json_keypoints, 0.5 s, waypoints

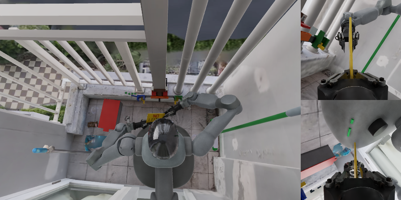R 254 3 350, -46 80 -38, -82 -22 53, 25. L 208 78 319, 24 -97 -6, -82 -23 53, 4. Camera -11 6 1834, 26 7 -96, 4 -100 -7
{"right": {"points": [309.2, -92.9, 395.1, 272.4, 8.4, 337.8, 235.6, -1.5, 361.6]}, "left": {"points": [179.4, 194.5, 325.7, 198.6, 75.5, 325.2, 218.2, 81.1, 312.4]}}

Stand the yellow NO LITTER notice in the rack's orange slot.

{"right": {"points": [303.9, -86.3, 392.0, 256.2, 12.3, 341.9, 239.8, 7.6, 352.4]}, "left": {"points": [179.5, 194.5, 325.4, 200.2, 75.9, 323.8, 216.5, 80.6, 313.3]}}
